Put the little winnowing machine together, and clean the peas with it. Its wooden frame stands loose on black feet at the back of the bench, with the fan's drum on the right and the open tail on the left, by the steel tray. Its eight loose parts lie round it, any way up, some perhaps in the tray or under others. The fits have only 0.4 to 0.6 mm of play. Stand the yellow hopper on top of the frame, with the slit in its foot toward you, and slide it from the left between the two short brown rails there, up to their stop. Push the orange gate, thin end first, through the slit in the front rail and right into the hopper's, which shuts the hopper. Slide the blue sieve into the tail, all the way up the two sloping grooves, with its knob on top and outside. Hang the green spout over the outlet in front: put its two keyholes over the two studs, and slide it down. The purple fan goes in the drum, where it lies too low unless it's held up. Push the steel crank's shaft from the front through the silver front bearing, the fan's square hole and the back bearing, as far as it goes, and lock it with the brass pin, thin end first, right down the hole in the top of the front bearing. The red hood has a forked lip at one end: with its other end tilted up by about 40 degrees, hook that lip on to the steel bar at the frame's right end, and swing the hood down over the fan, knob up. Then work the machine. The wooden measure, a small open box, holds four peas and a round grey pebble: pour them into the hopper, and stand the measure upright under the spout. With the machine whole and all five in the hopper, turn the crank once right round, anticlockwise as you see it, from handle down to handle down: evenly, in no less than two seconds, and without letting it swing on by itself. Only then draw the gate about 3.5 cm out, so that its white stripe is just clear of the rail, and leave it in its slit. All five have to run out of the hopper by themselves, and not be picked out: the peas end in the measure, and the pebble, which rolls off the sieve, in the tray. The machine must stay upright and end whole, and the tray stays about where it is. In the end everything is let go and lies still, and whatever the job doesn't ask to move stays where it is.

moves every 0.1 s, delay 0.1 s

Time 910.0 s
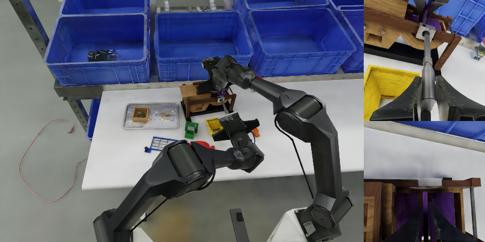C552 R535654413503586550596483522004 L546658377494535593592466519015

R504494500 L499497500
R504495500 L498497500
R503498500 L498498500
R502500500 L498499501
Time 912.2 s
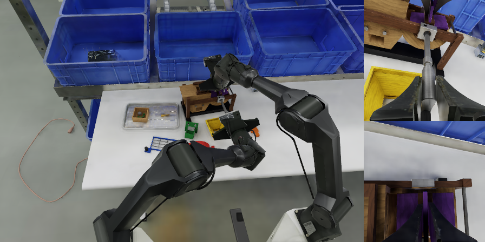C552 R537652413504586551596483521004 L545658378492538592593470520015

R498501499
R498501499
hold
hold
hold
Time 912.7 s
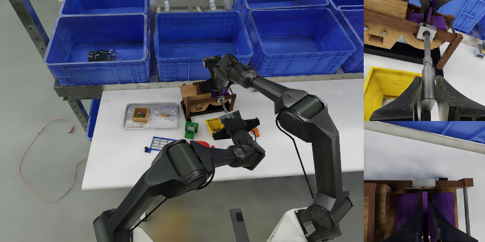C552 R536653413504586551596483521004 L545658378493538592593469520015

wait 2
L500499501
R499500500499500501496 L499499501501500499490
hold
L499500501
L499500502
L498500503
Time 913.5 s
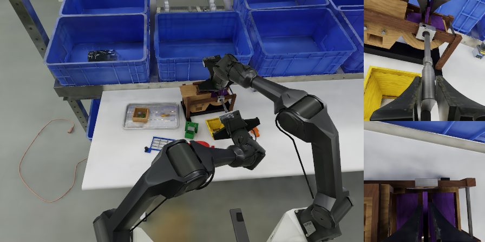C552 R536653413504586550596484521004 L546658378493538592593468520015

L498500503
L499500503
L499500504
L499500504
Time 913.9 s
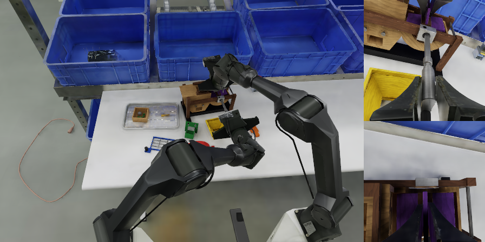C552 R536653413504586550596484521004 L545658378493538592593468520015

L499500505
L499500505
L499500505
L499500505
L499500505
L499500505
L499500504
L499500504
L499500504
L500500504
L501502499
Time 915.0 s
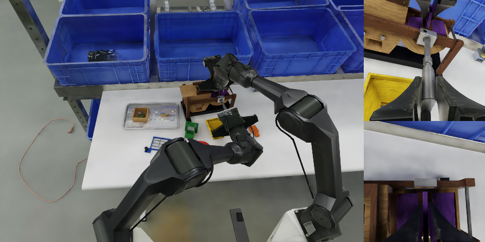C552 R536653413504586550596484521004 L544657381493538592592468520015

L502502495
L501501494
L501501495
L501501495
L500501497
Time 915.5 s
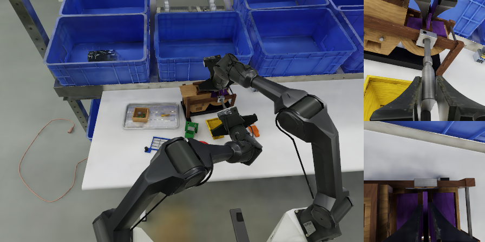C552 R536653413504586550596484521004 L544657381493538592593468520015

L500501497
hold
hold
hold
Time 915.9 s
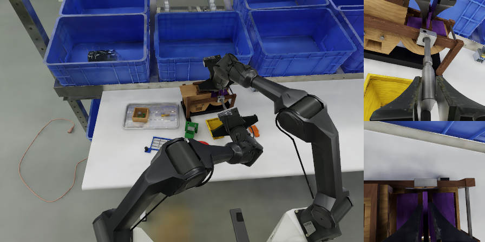C552 R536653413504586550596484521004 L545657381493537592593468520015

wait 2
L498501503
L498501505500499501490
L498501507
L497501509
L497500510
L498500510
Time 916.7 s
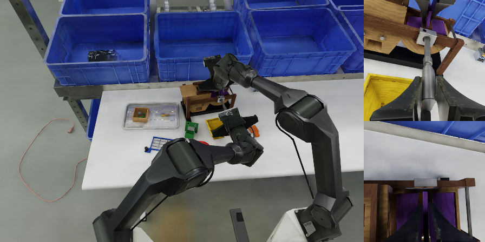C552 R536653413504586550596484521004 L545658381492537592593469520015

L499500510
L499500509
L499500509
L499500509
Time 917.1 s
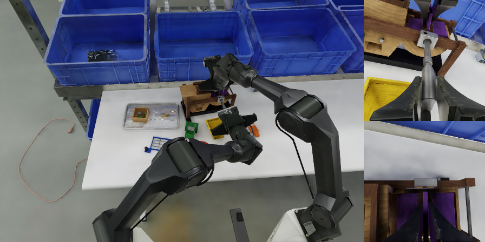C552 R536653413504586550596484521004 L544658382492537592593470521015

L499500510
L499500510
L499500509
L499500509
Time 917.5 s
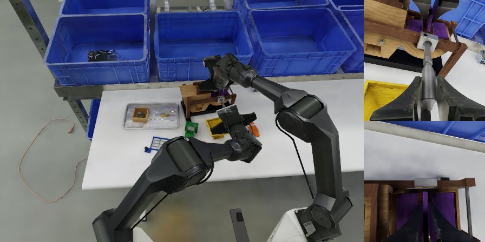C552 R536653413504586550596484521004 L544658384492538592593470521015

L500500508
L500500507
L500500506
L500500506
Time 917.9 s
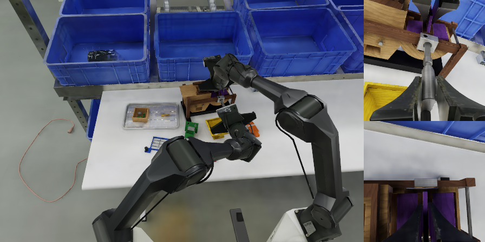C552 R536653413504586550596484521004 L544658384492537592593469521015

L500500506
L500501505
L500501503
hold
hold
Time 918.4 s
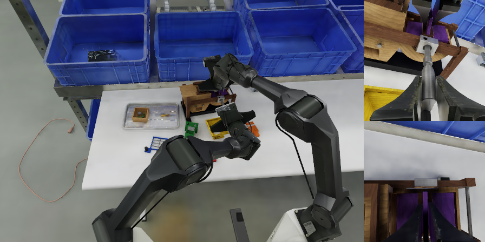C552 R536653413504586550596484521004 L543658386492538592593469521015

hold
R500500500500500500515 L500501501500501501490
R500500500500500500515 L500500502
R500500500500500500511 L499501504
L499500504
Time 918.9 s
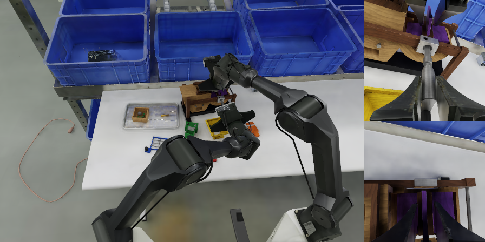C552 R536653413504586550596484521017 L543658386492538592593469521015

R500497499 L499499507
R500495498 L498500509
R500491496 L498499511
R499487494 L497499513
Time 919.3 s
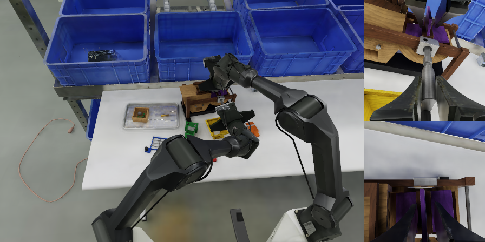C552 R536653413504587550596483521017 L543658387492538592593469521015

R498483492 L497500514
R498480491 L497500513
R498481492 L498500508
R499484493 L499500505
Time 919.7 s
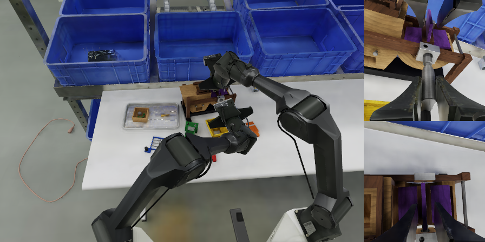C552 R536649411504587550596483521017 L542658391492538592593469520015

R499489495 L499500505
R499493497 L499500506
R498496498 L498500507
R498497499 L498500508
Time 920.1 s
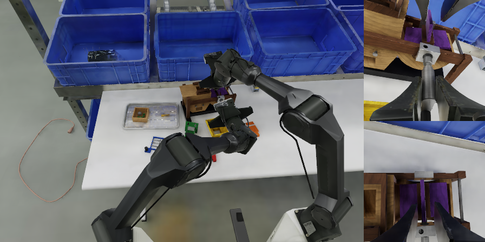C552 R536647410504587550596483520017 L542658391492538592593469520015

R498497499 L498500509
R499498499 L498500511
L498500510
L498500509
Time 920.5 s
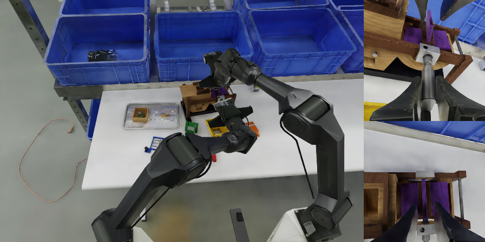C552 R536646409504586550596484521017 L542658391492538592593469521015

L498500508
L498500508
L498500508
L498500508
L498500508
L498500508
L498500508
L498500508
L498500508
L498500508
L498500508
L499500504
L499500500
L500499499
L500499497
L500499497
L500499497
L500499498
L500499499
